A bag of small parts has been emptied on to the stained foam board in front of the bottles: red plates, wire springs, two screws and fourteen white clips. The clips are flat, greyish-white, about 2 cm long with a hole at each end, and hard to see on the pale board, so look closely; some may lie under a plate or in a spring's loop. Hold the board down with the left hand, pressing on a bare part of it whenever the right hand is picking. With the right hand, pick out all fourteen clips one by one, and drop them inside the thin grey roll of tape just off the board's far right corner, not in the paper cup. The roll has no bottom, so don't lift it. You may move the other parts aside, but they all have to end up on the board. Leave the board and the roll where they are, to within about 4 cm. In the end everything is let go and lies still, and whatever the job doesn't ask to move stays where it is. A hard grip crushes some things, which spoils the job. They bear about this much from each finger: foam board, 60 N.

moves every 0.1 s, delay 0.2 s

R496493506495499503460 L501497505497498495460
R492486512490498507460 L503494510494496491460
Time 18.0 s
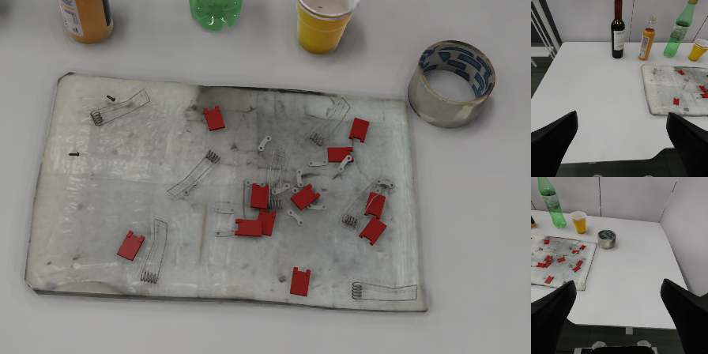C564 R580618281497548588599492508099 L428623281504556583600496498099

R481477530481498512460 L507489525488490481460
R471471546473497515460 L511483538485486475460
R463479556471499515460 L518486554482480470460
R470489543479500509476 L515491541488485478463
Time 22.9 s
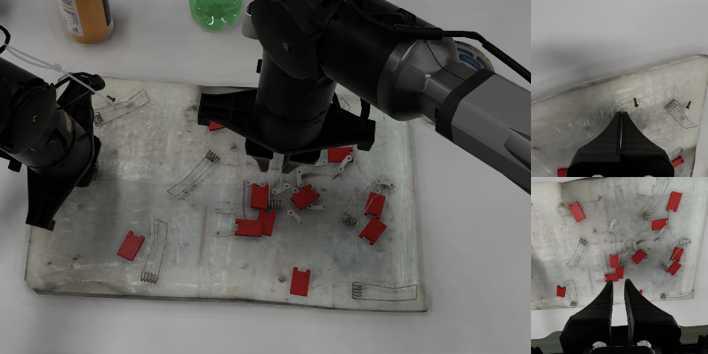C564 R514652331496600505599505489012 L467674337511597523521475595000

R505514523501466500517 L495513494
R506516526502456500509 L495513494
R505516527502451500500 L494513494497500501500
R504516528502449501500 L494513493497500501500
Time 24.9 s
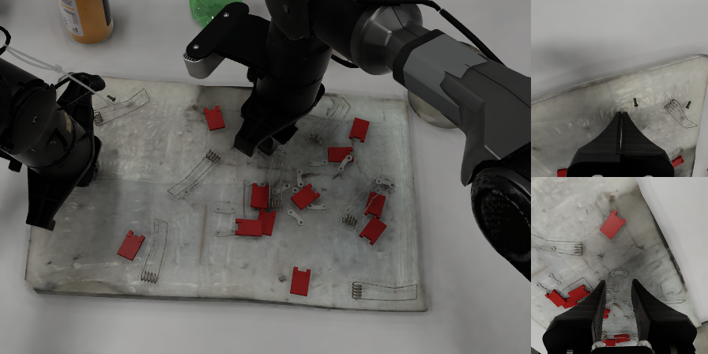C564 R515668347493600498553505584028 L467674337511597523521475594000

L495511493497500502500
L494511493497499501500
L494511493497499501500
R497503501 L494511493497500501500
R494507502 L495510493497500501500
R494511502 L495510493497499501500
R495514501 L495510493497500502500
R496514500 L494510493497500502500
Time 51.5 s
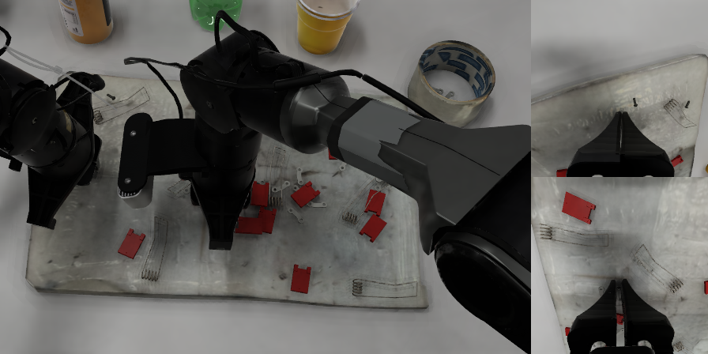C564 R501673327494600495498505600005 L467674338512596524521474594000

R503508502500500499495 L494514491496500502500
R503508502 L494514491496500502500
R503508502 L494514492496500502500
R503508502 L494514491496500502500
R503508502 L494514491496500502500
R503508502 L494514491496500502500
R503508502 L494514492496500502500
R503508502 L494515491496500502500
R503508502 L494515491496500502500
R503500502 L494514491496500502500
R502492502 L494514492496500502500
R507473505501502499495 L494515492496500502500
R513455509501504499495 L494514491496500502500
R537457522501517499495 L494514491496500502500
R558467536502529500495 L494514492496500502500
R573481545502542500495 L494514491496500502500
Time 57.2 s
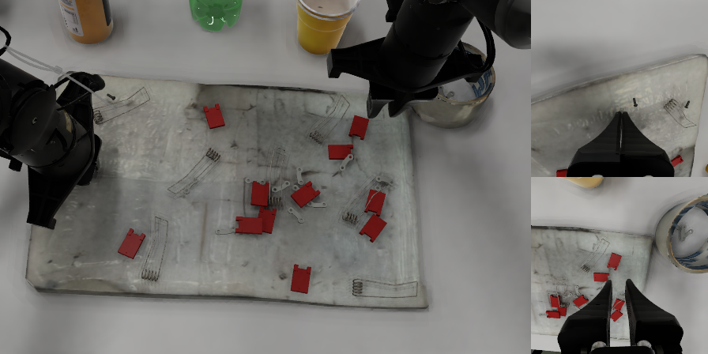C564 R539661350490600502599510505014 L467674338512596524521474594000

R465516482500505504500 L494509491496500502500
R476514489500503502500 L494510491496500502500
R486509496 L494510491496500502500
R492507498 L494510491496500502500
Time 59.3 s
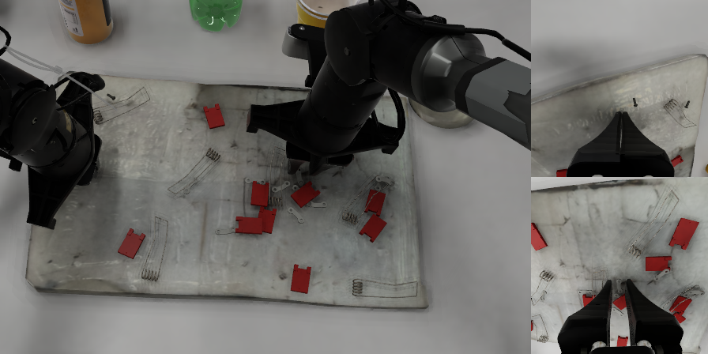C564 R522672340484599501599516495014 L467674338512596524521474594000

R500513500 L494511491496500502500
R500509500 L494511491496500502500
R500508500 L494511491496500502500
R500507500500500500486 L494511491496500502500
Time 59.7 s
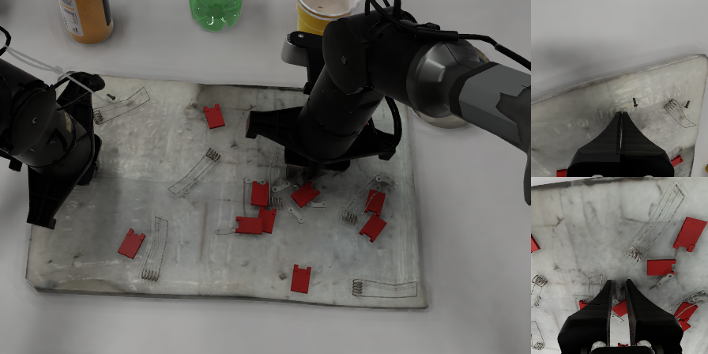C564 R522675340484599502599516495014 L467674338512596524521474594000

R500508500500500500486 L494511491496500502500
R499508500500500499495 L494511491496500502500
R500508499499499499495 L494512491496500502500
R500508499499499499495 L494512491496500502500
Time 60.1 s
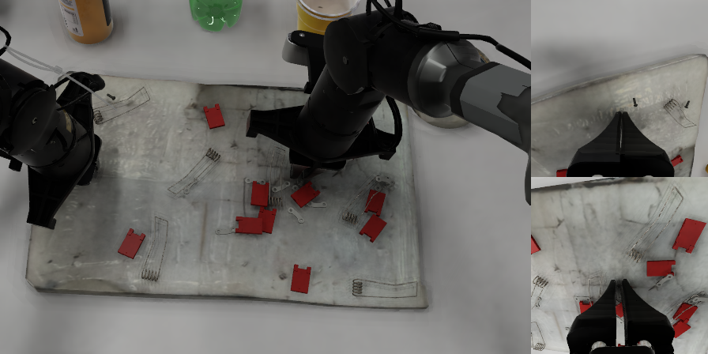C564 R522675340484599502599516494005 L467674338512596524521474594000

R500508499 L494512491496500502500
R500507499 L494512491496500502500
R500507499 L494512491496500502500
R500507499 L494512491496500502500
R500507499 L494513491496500502500
R500507499 L494513491496500502500
R500507499 L494513491496500502500
R500507499 L494513491496500502500
R500499499 L494513491496500502500
R500491500 L494513491496500502500
R507472504500500499495 L494514491496500502500
R514454509500501498495 L494514491496500502500
R537453523502504496495 L494514491496500502500
R560460538504507494495 L494514491496500502500
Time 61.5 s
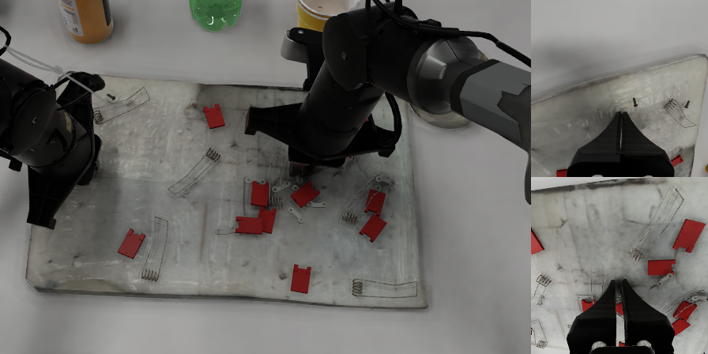C564 R522672341484599501599516495005 L467674338512596524521474594000

R576474546504510492495 L494514491496500502500
R581480548504510491495 L494514491496500502500
R581487547504509492495 L494514491496500502500
R580492546503507492495 L494514491496500502500
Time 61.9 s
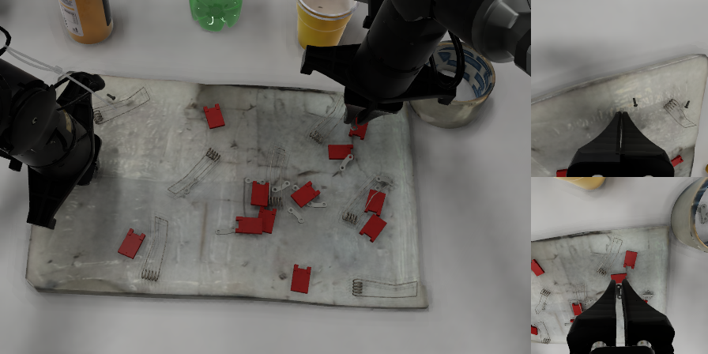C564 R538662353489599506598512486005 L467674338512596524521474594000

R564510535502504494495 L494514491496500502500
R547526524501502495495 L494514491496500502500
R526530511 L494514491496500502500
R513525507 L494514491496500502500
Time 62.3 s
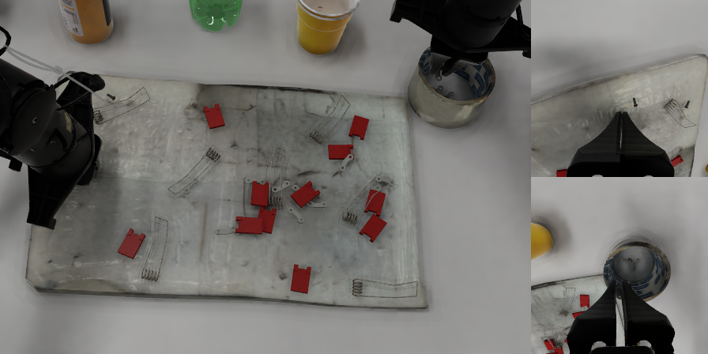C564 R560663366496599509597506477005 L467674338512596524521474594000

R507511504501499499514 L494514491496500502500
R507502503501499499508 L494514491496500502500
R507497502501499499505 L494515491496500502500
R507495502 L494515491496500502500
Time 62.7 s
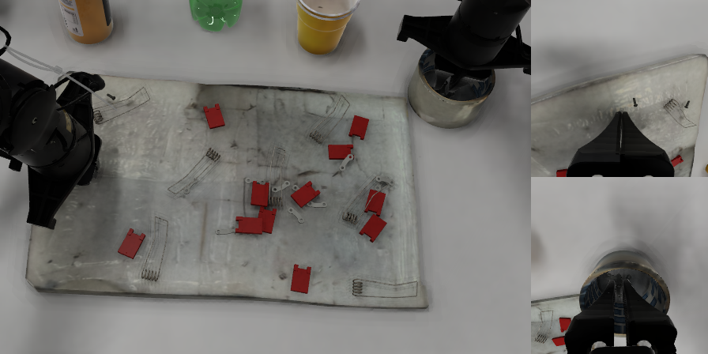C564 R563672368498600508597504477011 L467674338512596524521474594000

R507495502 L494515491496500502500
R507495502 L494514491496500502500
R506496502 L494514491496500502500
R504496501 L494514491496500502500
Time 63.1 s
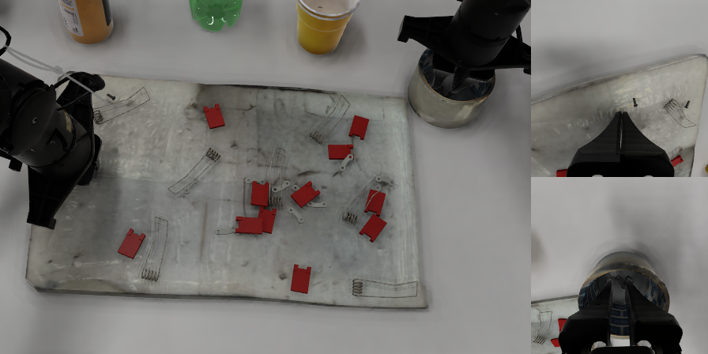C564 R564672368498600509597504478014 L467674338512596524521474594000

R502496501 L494515491496500502500
R500496501 L494515491496500502500
R500497500 L494514491496500502500
R500497500 L494514491496500502500
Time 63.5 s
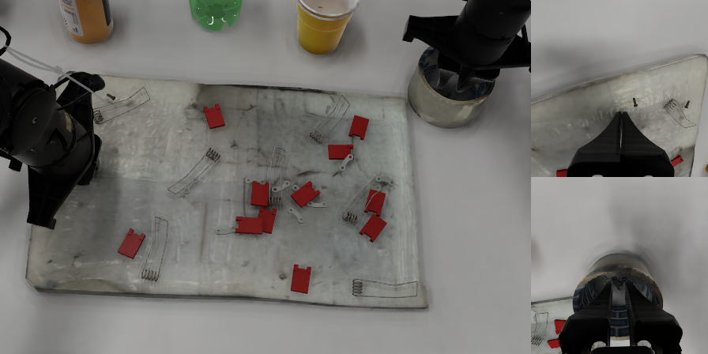C564 R565672368498600509597504478014 L467674338512596524521474594000

L494515491496500502500
L494514491496500502500
L494514491496500502500
L494514491496500502500
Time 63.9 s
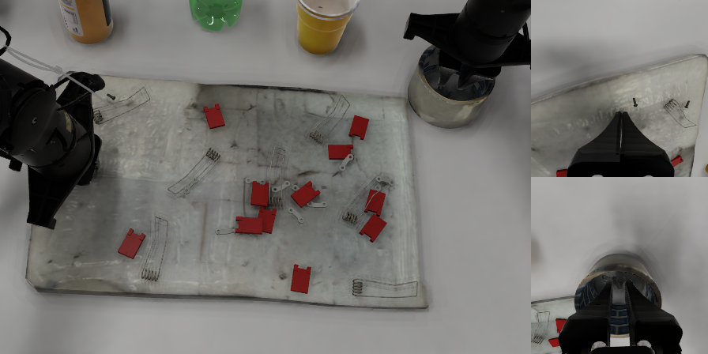C564 R565671369498600510597504478014 L467674338512596524521474594000

R500491500 L494515491496500502500
R500481501 L494515491496500502500
R489469489499495501500 L494514491496500502500
R477462478499489501500 L494514491496500502500
R459474459498479502500 L494514491496500502500
R443491445497471503500 L494514491496500502500
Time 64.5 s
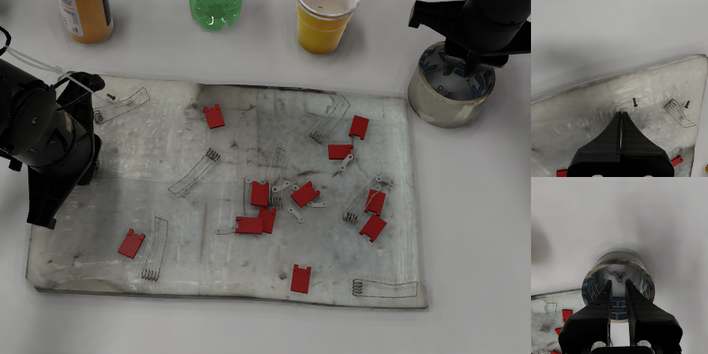C564 R565664368498599510598504480014 L467674338512596524521474594000

R436507437495465504500 L494514491496500502500
R434513438496462505500 L494514491496500502500
R436515440497463506500 L494514491496500502500
R437516441497465506500 L494515491496500502500
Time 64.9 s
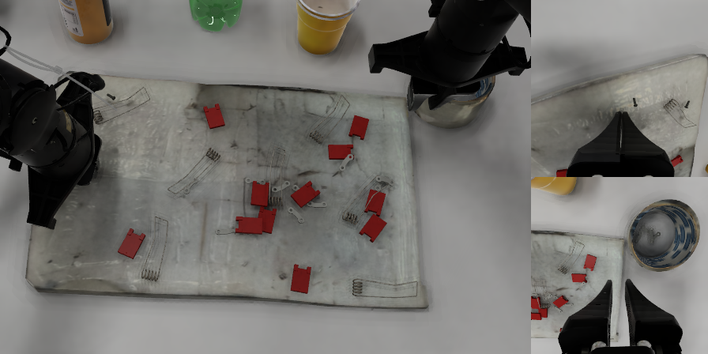C564 R550659350494600505599506512014 L467674338512596524521474594000

R444517448498474505500 L494514491496500502500
R450518454499482504500 L494514491496500502500
R464518468500491502500 L494514491496500502500
R476517479500497502500 L494514491496500502500
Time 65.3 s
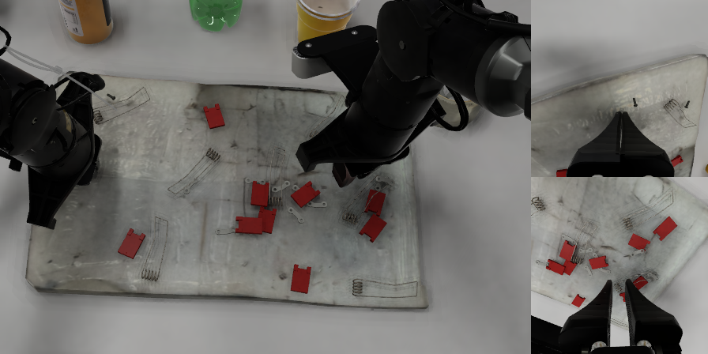C564 R531664332488599498588512546014 L467674338512596524521474594000

R487512489 L494514491496500502500
R493509494 L494515491496500502500
R496506495 L494514491496500502500
R496506496 L494514491496500502500
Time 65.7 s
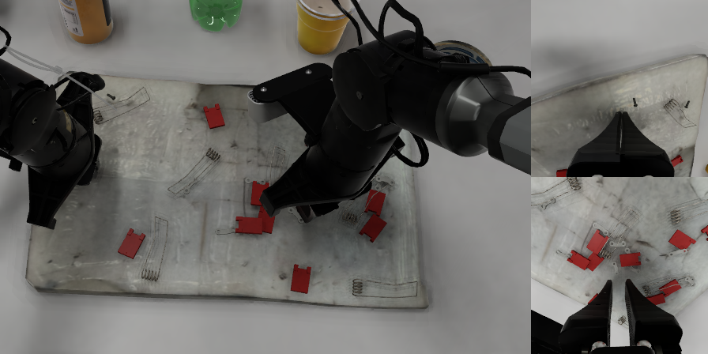C564 R524667326487599498584512553014 L467674338512596524521474594000

R497506495 L494514491496500502500
R497506496 L494514491496500502500
R498505496 L494514491496500502500
R498504497 L494514491496500502500
